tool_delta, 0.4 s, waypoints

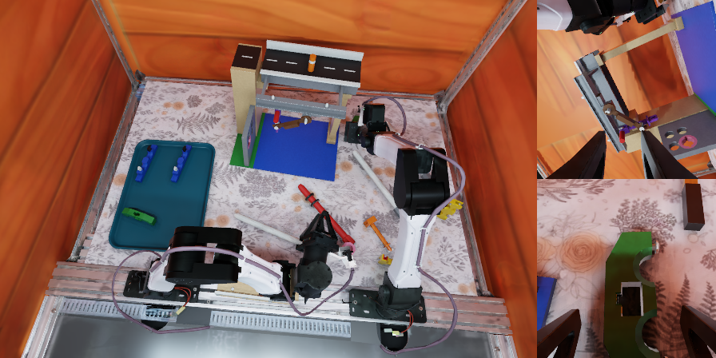R 326 918 681, 4 72 69, 100 0 -5, 69. L 149 778 303, 24 2 97, -39 92 8, 26. Camera 940, 1 88 47, 100 -2 0

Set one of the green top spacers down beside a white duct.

R510500513500503500501 L500500500500500500501
